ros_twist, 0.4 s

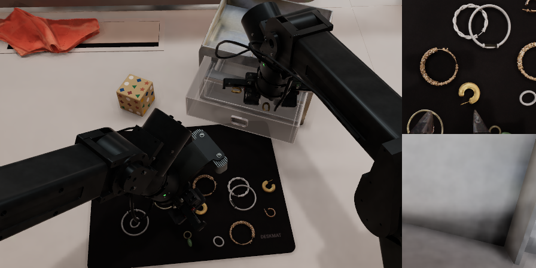R 498 -146 94, 33 -4 -94, -12 -99 0, 23. L 318 9 63, 25 -36 -90, -84 -55 -1, 33. Camera 0 -13 713, 56 -1 -83, -2 -100 -1

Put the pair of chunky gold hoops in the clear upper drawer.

right_twist: {linear: {x: -0.002, y: 0.000, z: -0.002}, angular: {x: 0.00, y: 0.00, z: 0.00}}
right_gripper: {position: 0.022}
left_twist: {linear: {x: -0.016, y: -0.008, z: -0.026}, angular: {x: 0.02, y: 0.03, z: -0.07}}
left_gripper: {position: 0.034}
